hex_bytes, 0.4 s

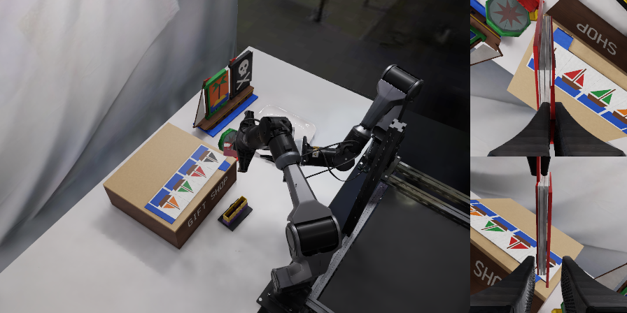R 88 923 729, -98 8 17, 12 -42 90, 19. L 3 860 700, -37 83 42, -12 41 -91, 3. Camera 1158, 0 79 61, 100 0 0

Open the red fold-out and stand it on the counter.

82380483D800800800CF07FA8008057F97FE810FFF
